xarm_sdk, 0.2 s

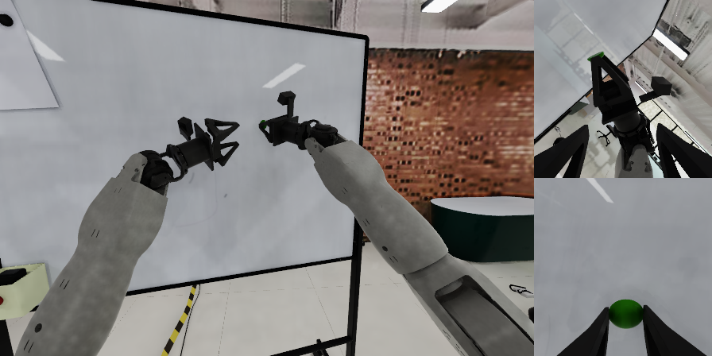R 789 62 1397, 68 69 25, 63 -73 27, 30. L 667 142 1359, 56 -75 36, -67 -15 73, 60. Base. Camera 135 59 1333, 99 0 -16, 0 -100 0
right.set_servo_cartesian([789.0, 62.2, 1396.7, 46.9, -68.1, 176.4])
right.set_gripper_position(280)
left.set_servo_cartesian([667.0, 142.0, 1358.6, 63.6, -35.7, 52.8])
left.set_gripper_position(564)
base.move(0.0, 0.0, 0.0)

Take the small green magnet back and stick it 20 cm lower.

right.set_servo_cartesian([787.0, 87.8, 1398.9, 44.5, -72.0, 174.3])
right.set_gripper_position(232)
left.set_servo_cartesian([663.3, 154.0, 1349.5, 64.6, -35.8, 52.8])
left.set_gripper_position(578)
base.move(0.0, 0.0, 0.2)
